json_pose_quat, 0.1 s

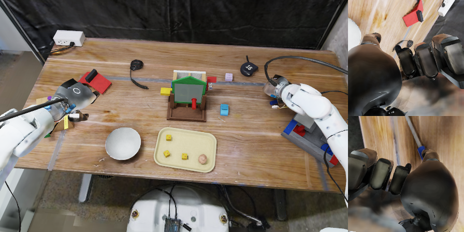R 661 -401 53, 20 -46 -87, -92 -39 0, 36, tips 3 -135 244, 3 -180 244, 13 -139 144, 30 -147 140, 45 -146 122. L 453 318 239, 29 21 -93, 95 -19 25, 35, tips -41 136 239, -41 180 239, -17 145 149, 0 151 138, 18 158 128. Camera 38 19 900, 52 2 -86, 4 -100 0
{"right": {"position": [0.661, -0.401, 0.053], "rotation": [0.142, 0.806, -0.533, 0.217], "gripper": 0.036, "thumb": [0.003, -0.135, 0.244], "index": [0.003, -0.180, 0.244], "middle": [0.013, -0.139, 0.144], "ring": [0.030, -0.147, 0.140], "little": [0.045, -0.146, 0.122]}, "left": {"position": [0.453, 0.318, 0.239], "rotation": [0.015, 0.750, 0.635, 0.182], "gripper": 0.035, "thumb": [-0.041, 0.136, 0.239], "index": [-0.041, 0.180, 0.239], "middle": [-0.017, 0.145, 0.149], "ring": [0.000, 0.151, 0.138], "little": [0.018, 0.158, 0.128]}}

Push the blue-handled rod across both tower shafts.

{"right": {"position": [0.662, -0.403, 0.046], "rotation": [0.142, 0.805, -0.533, 0.217], "gripper": 0.038, "index": [0.003, -0.179, 0.244]}, "left": {"position": [0.453, 0.317, 0.239], "rotation": [0.016, 0.751, 0.635, 0.182], "gripper": 0.038, "thumb": [-0.041, 0.137, 0.239]}}
